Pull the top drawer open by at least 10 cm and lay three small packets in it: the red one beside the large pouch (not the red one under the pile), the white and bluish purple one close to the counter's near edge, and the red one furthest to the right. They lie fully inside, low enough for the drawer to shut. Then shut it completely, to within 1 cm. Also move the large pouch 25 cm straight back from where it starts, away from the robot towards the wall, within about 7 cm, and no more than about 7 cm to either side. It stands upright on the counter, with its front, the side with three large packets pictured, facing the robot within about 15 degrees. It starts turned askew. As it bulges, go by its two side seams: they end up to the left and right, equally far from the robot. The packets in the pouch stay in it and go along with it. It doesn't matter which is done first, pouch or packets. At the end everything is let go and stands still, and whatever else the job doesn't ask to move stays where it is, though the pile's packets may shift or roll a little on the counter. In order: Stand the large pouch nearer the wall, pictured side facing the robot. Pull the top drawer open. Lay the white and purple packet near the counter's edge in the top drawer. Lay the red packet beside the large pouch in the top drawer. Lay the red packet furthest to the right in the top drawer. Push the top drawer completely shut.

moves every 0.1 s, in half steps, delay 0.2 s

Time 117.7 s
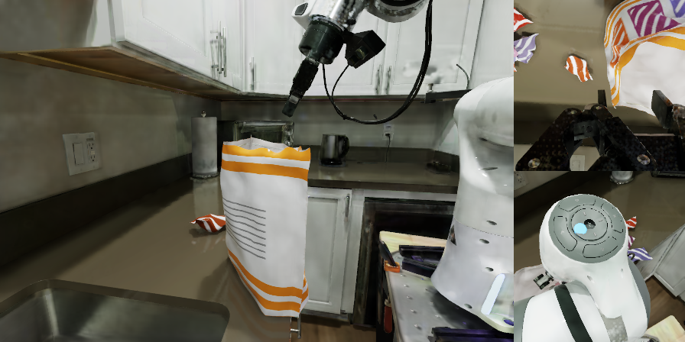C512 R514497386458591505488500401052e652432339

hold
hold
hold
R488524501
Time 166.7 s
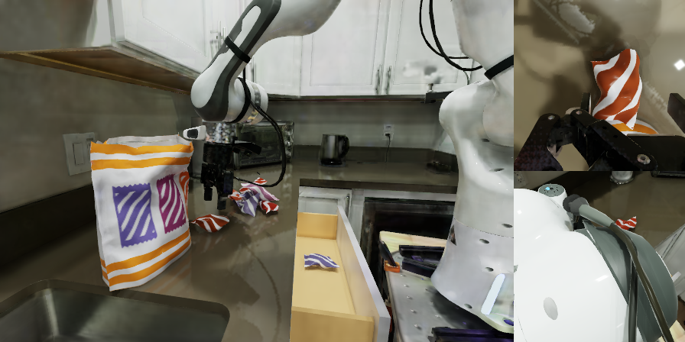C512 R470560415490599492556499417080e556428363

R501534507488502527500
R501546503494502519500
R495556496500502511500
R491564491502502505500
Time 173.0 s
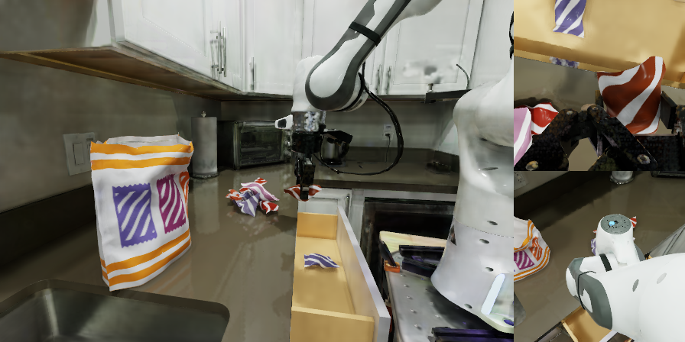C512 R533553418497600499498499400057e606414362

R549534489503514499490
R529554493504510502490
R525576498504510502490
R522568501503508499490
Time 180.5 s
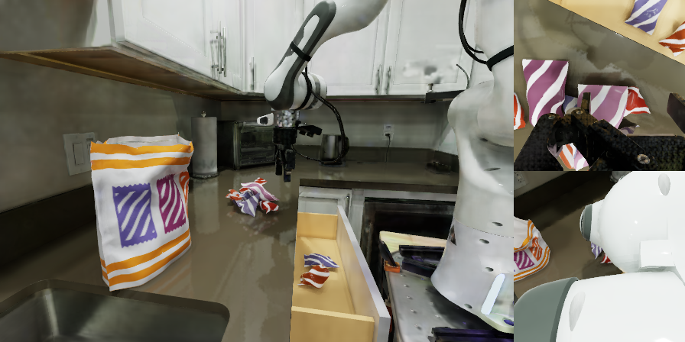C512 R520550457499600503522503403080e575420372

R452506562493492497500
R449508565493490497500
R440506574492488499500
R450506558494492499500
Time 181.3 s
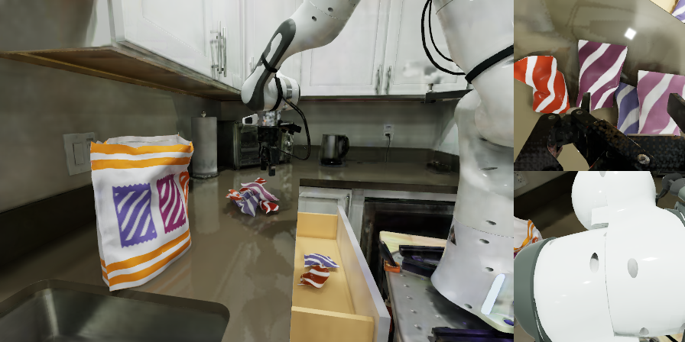C512 R508550477501600503532503405080e559431381

R446510561493492501500
R444510560493490501500
R442510560493490501500
R444510556493490501500
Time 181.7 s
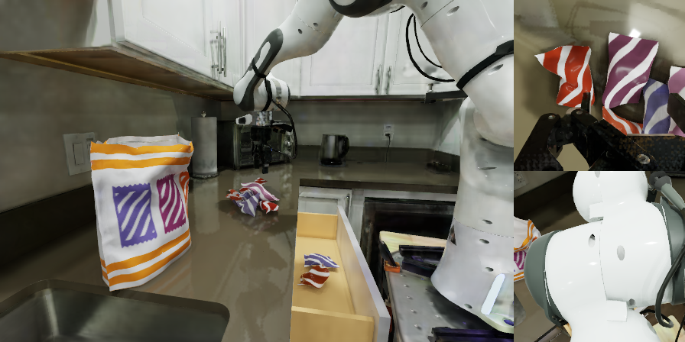C512 R503551487501600503536503407080e554438387

R456510539493494501500
R462516527493496501500
R468522518493496501500
R470524513492496503500
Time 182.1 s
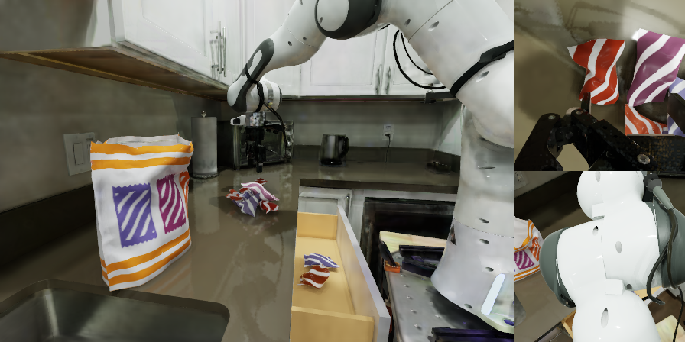C512 R498552494501600504540503408080e551444393

R472522509492496503500
R475520506492498503500
R476516505492498503500
R476516505492498503500
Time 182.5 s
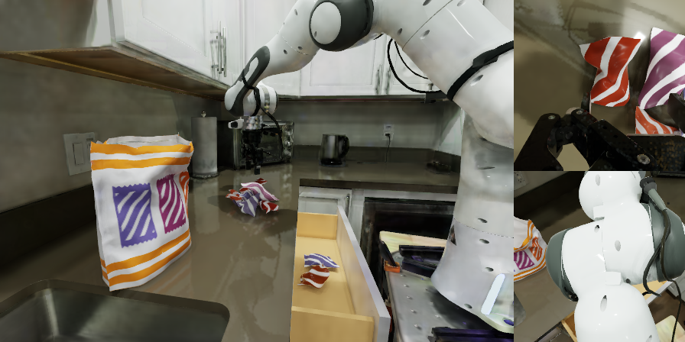C512 R496555497502600503541502409080e549448395

R476516505492498503500
R478512501492498503500
R481508498494500504500
R483504494494500504500
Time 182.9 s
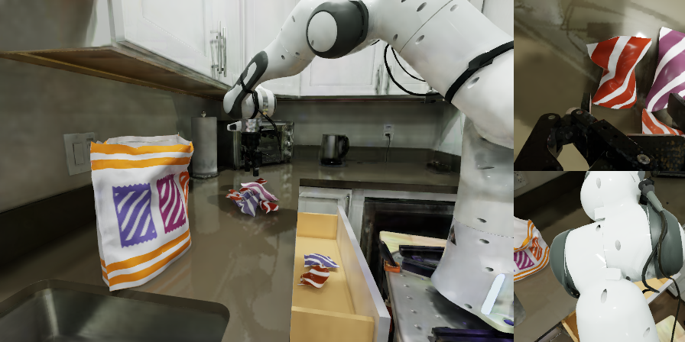C512 R495557499502600503542502409080e548451397

R484502493494500504500
R484500493494500504500
R484500491494500504500
R488500492494500504500
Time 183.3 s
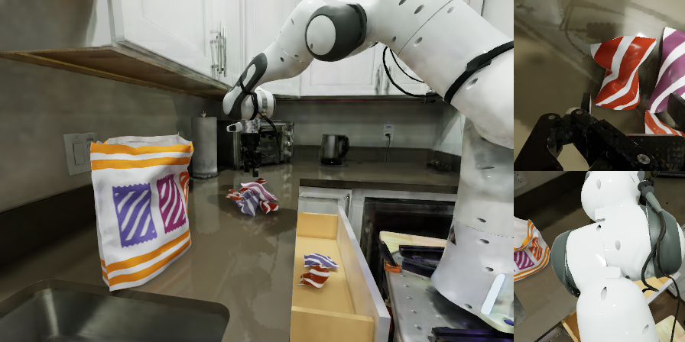C512 R494558499502600503542502409080e548452398

R492502494
R496502498
hold
hold
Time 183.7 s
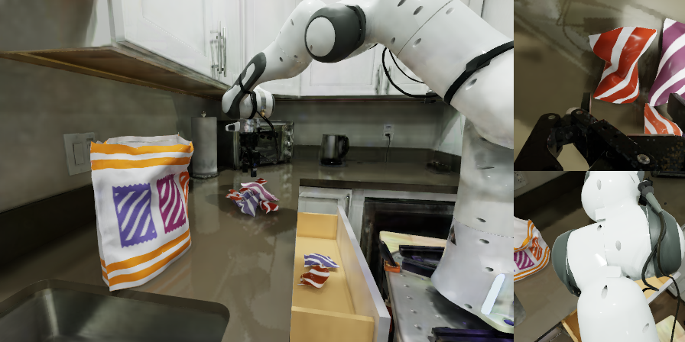C512 R493558498500600501542500409080e548452398

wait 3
R504516515500504500500
R508532530500506500500
R508552530500506500500
R507566523
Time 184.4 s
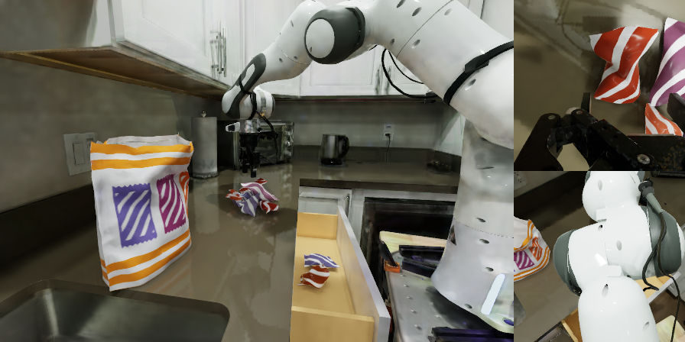C512 R493559499500600500542500409080e547454399

R500564515
R495556511
R491546511
R492540512
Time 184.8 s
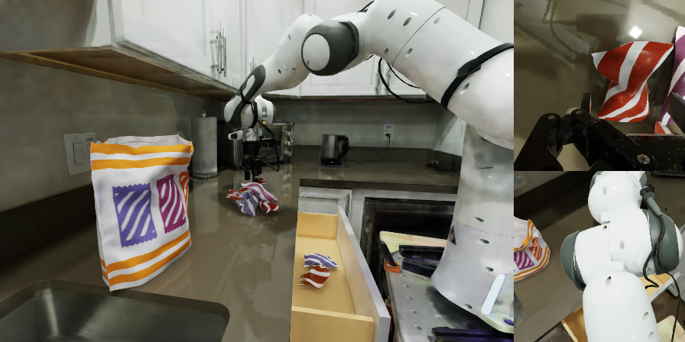C512 R495568501501600498540498408080e547459402

R494526513
R496514514
R494506513505500502460
R494500513505500502460
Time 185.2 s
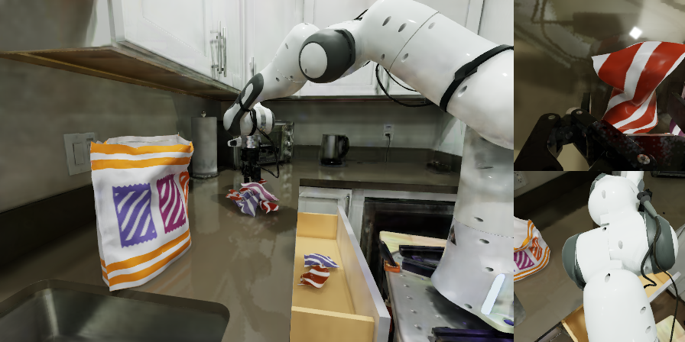C512 R495573500501600498540498408080e546462403

R496500509504500502460
R498502505502500501460
R499502502500500500460
R500504500500500500460
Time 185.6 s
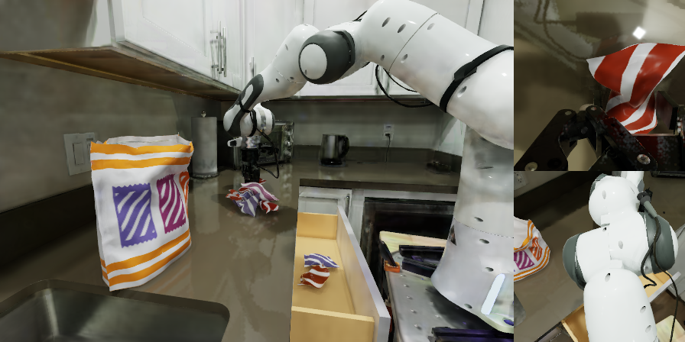C512 R494573502500600500540500408055e546462404

R500480500500500500460
R500458500500500500460
R501424498
R504394495
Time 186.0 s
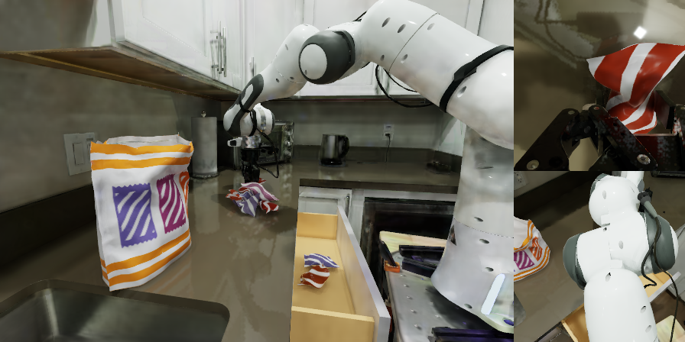C512 R493572503500600500540500408055e546461404

R511376490
R516372485496500494490
R519404482497502492490
R520442480497502492490
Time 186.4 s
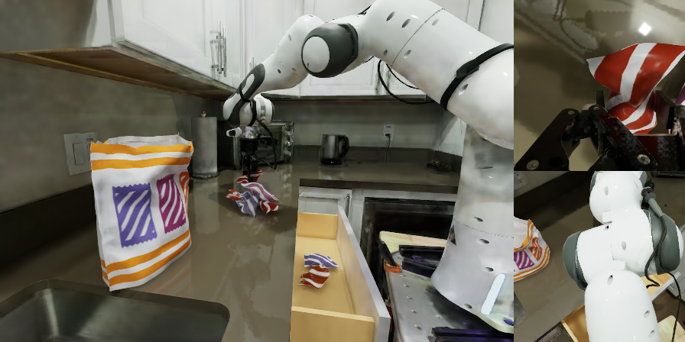C512 R491559504497600501541503409055e548458403

R522472481497502492490
R523490482496504489490
R523492482496504489490
R523492482498504490490
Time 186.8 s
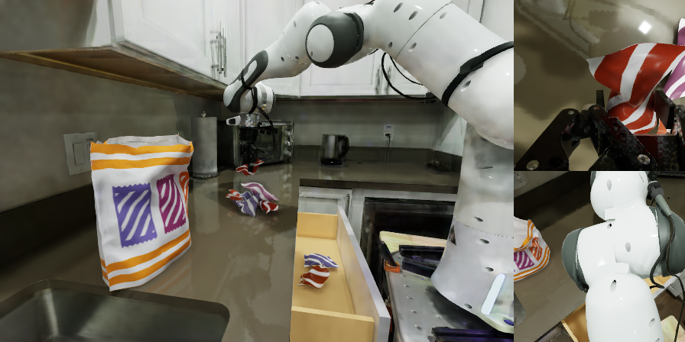C512 R491553504496600501541503409055e549454402

R517490486499502493490
R512488488
R508490488
R505492489
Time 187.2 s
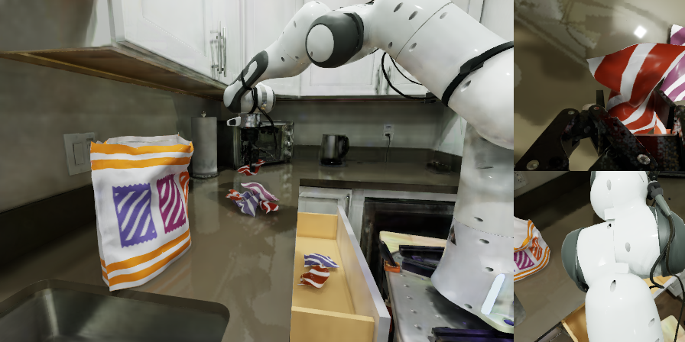C512 R493552503500600500540500408055e549454401

R503496493
R502500496
hold
hold
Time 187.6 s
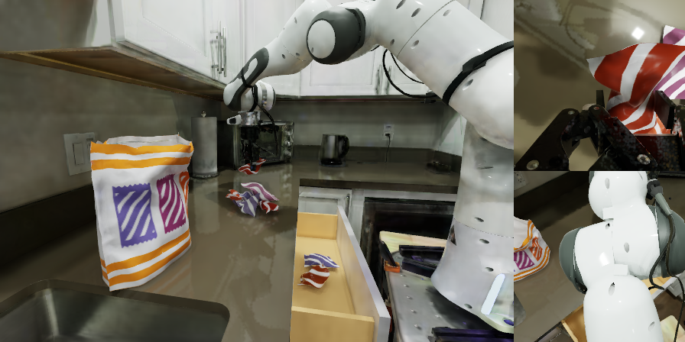C512 R494551502501600500540500408055e549453400

R498502504
R497502503
R497500503
R497500503
R497500503
R497500503
R497500503
R523500488500508500490
R549500474500516500490
R560498468500518500490
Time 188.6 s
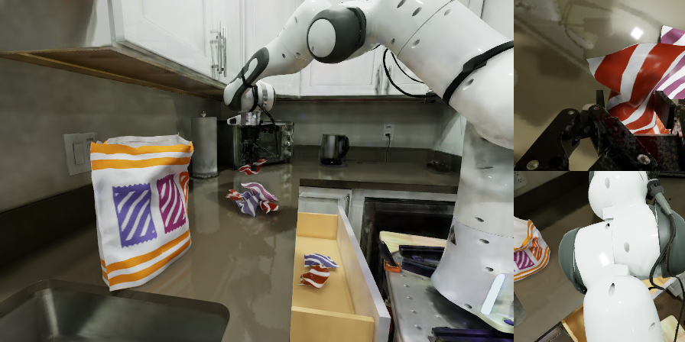C512 R494551502501600500540500408055e550451400

R573494454499522502490
R581492447499524502490
R587492438499526502490
R573492445499522502490
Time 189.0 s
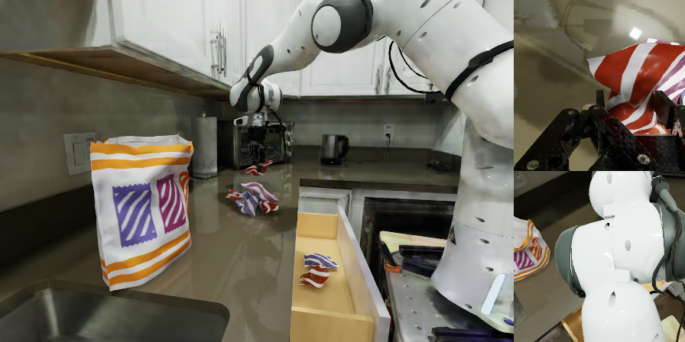C512 R503552498501600500531500405055e552446396

R572492443501522503490
R575492442502524501490
R583492439502526501490
R570492448500522500490
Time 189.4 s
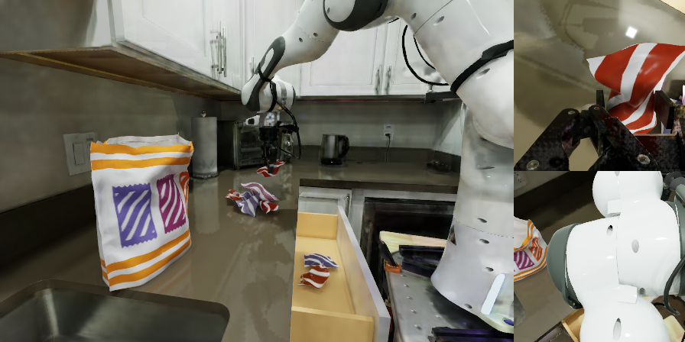C512 R514552492501600500520500402055e557438391

R570490448501522503490
R573488450501524503490
R581488447501526503490
R566488455501522503490
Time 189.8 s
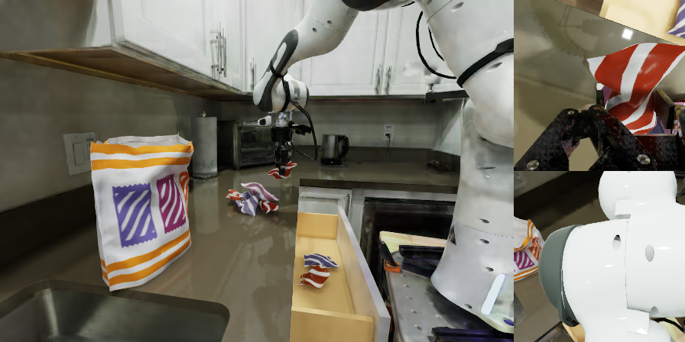C512 R525552485501600500509499400055e563431386

R567486453501522503490
R568486452503524503490
R576488449503526503490
R561488457503522503490
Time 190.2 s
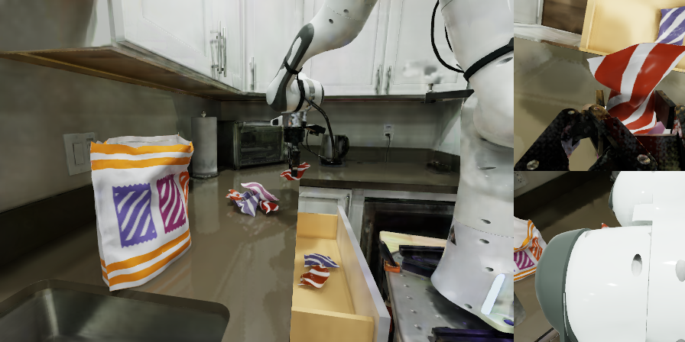C512 R537552479502600499498499400055e569426382

R561500457503522503490
R560514459503522503490
R565528457503524503490
R552522468503518503490
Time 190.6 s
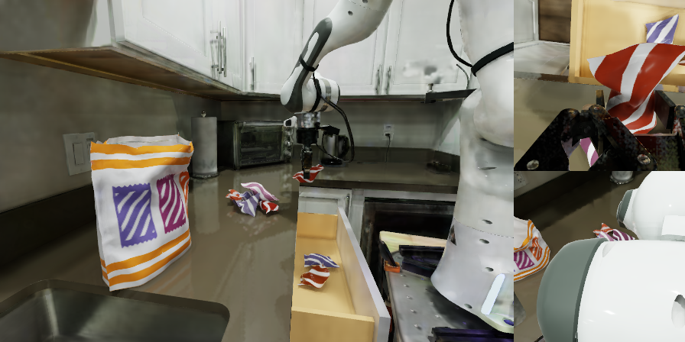C512 R547553472502600499487499401055e576422379

R536538479503514503490
R519552491503510503490
R514572498503510503490
R510564507504506502490
